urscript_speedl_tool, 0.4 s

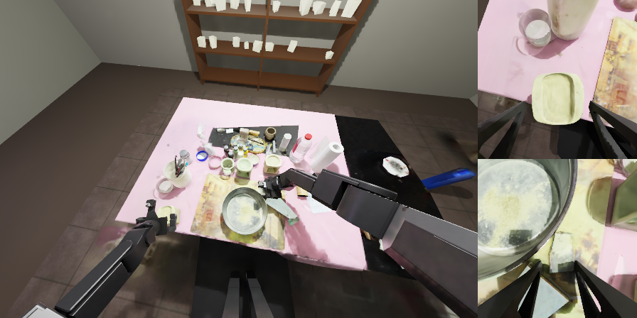R 137 757 225, -50 86 -6, -4 4 100, 53. L -331 677 84, -5 88 47, 99 0 11, 100. Base. Camera 776, 0 87 50, 100 0 0

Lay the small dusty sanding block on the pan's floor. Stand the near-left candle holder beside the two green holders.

speedl(in_tool([0.001, 0.013, 0.015, -0.01, 0.00, -0.01]), a=5) # right
rq_move(117) # right
speedl(in_tool([-0.002, 0.000, 0.074, 0.01, -0.01, -0.01]), a=5) # left
rq_move(0) # left
set_base([0.000, 0.000, -0.005])
